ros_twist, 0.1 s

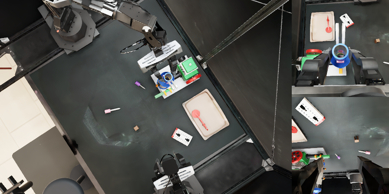R 44 -246 196, 10 56 -82, -99 17 -1, 64. L 212 11 277, -5 -64 -76, -100 8 -1, 32. Camera 92 -31 1059, 2 3 -100, 84 -55 0

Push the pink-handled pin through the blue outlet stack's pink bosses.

right_twist: {linear: {x: 0.000, y: 0.000, z: 0.000}, angular: {x: 0.00, y: 0.00, z: 0.00}}
right_gripper: {position: 0.064}
left_twist: {linear: {x: 0.003, y: 0.000, z: -0.045}, angular: {x: -0.01, y: -0.01, z: 0.02}}
left_gripper: {position: 0.000}
